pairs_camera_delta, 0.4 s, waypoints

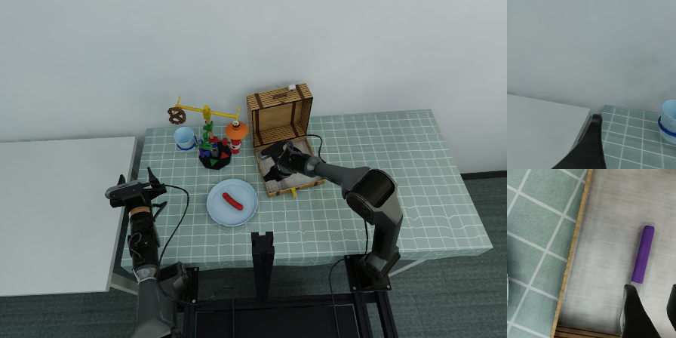R 96 10 1040, -4 14 99, 88 -47 10, 24. L -332 19 828, -33 -74 59, 94 -28 18, 69. Camera 981, -2 -50 -87

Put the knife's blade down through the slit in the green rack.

R: position x=+13 y=-1 z=+2 rotation rx=-2.5 ry=+0.2 rz=+13.8 grip=+1 | L: position x=+0 y=+0 z=+0 grip=+1
